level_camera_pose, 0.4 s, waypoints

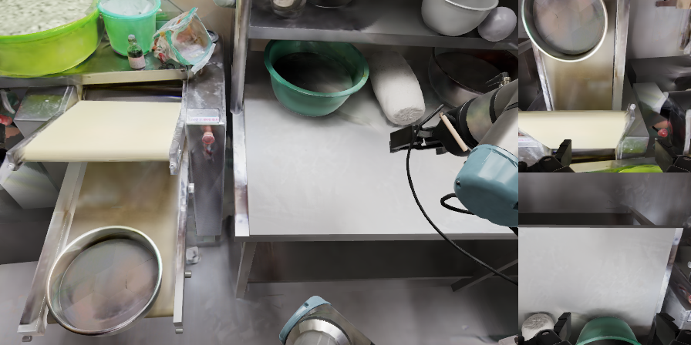R 337 453 403, -5 89 46, -100 -2 -7, 87. L -398 440 342, -5 88 48, -100 -1 -9, 87. Camera 875, 9 81 58, 99 -11 0
R584613351495589546400498493087 L400610336495588548400499491087

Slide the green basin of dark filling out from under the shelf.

R583618360497589545401492509082
